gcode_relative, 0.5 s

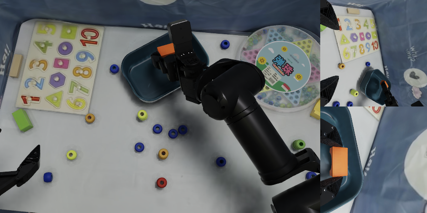R 577 29 70, 63 28 -72, 39 -92 -1, 60. L 267 333 222, 78 -22 -59, -28 -96 -2, 92. Camera 193 16 878, 25 2 -97, 10 -100 0

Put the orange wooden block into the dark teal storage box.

T1 G91 G1 X3.6 Y3.7 Z-28.1 A0.0 B0.1 C0.7 S49.2
